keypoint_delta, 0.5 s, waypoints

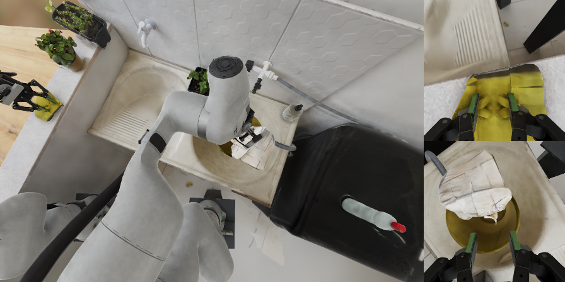R 87 631 140, 20 97 -17, -79 5 -62, 50. L -735 697 281, 37 90 -21, -52 2 -85, 44. Camera 929, -2 99 17, 100 2 0

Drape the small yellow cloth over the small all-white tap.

R500500500503499503496500498 L500500500521500534479502465
